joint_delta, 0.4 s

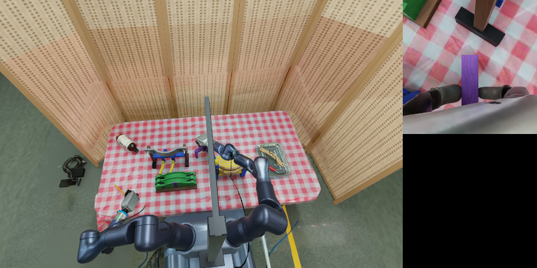R joints 70 -105 51 -45 41 13 215, 552 1 86, -17 29 -94, 86 51 0, 19, tips -10 94 115, -27 111 146, -30 76 98, -43 78 82, -58 81 72. L joints 0 -83 -7 -59 -64 -69 -125, 273 459 38, 43 44 -79, 71 -70 0, 33, tips -3 90 120, 15 116 148, 17 78 90, 32 83 76, 51 85 69. Camera -151 23 1282, 56 -2 -83, -7 -100 -2

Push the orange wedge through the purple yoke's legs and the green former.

R496515506473500519504481i500500500l500500500 L500500500500500500500505t500500500i500500500
